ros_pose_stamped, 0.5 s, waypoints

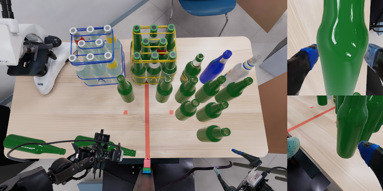R 86 -285 152, 70 66 -26, 69 -73 0, 92. L 134 182 54, 12 -7 -99, -98 18 -13, 64. Camera 155 -4 873, 25 2 -97, -1 -100 -2
right_pose: {position: {x: 0.0858, y: -0.2848, z: 0.1520}, orientation: {x: -0.738, y: -0.293, z: -0.564, w: 0.226}}
right_gripper: {position: 0.0924}
left_pose: {position: {x: 0.1339, y: 0.1818, z: 0.0545}, orientation: {x: -0.637, y: 0.768, z: -0.066, w: 0.021}}
left_gripper: {position: 0.0636}

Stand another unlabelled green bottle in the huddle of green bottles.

right_pose: {position: {x: 0.0861, y: -0.2850, z: 0.1522}, orientation: {x: -0.738, y: -0.293, z: -0.564, w: 0.226}}
right_gripper: {position: 0.0928}
left_pose: {position: {x: 0.1436, y: 0.1587, z: 0.0887}, orientation: {x: -0.644, y: 0.754, z: -0.127, w: -0.013}}
left_gripper: {position: 0.0231}
